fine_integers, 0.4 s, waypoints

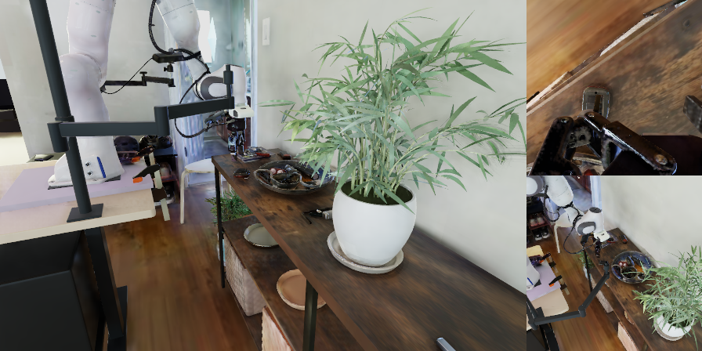R 485 -34 58, 0 0 -100, 59 81 0, 88. Camera 118 -1128 423, 37 86 -36, 92 -40 0
48470,-3351,5810,-9675,-29879,-33,8760

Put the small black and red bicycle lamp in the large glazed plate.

47878,-6705,6707,-9683,-29868,-19,7575
